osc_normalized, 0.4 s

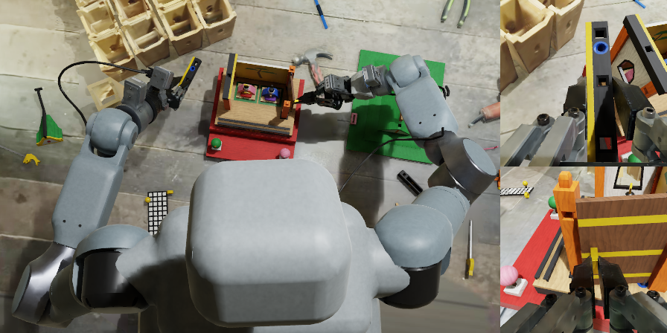R 425 -126 147, -5 87 -48, 100 6 0, 6. L 454 166 262, 59 -44 -68, -47 -87 15, 21. Camera 13 18 1544, 17 -1 -99, -3 -100 0

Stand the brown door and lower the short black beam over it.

[0.000, 0.000, 0.000, 0.000, 0.000, 0.000, 1.00, 0.069, -0.194, 0.066, -0.097, 0.050, 0.051, 1.00]
